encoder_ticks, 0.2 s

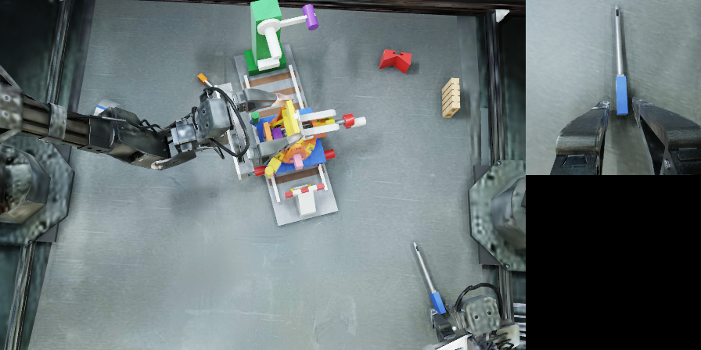R joints 69 14 35 -26 75 156, -177 -311 21, 62 22 -76, 33 -94 0, 21. L joints 8 12 43 -12 -59 7, 107 -28 176, 30 -95 3, 95 30 0, 56. Camera -184 7 948, 25 1 -97, 5 -100 1
2837,2212,2452,1756,2902,3824,21,2144,2187,2534,1916,1374,2129,56

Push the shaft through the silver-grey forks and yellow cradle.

2837,2211,2452,1756,2900,3823,0,2141,2183,2533,1913,1377,2131,15
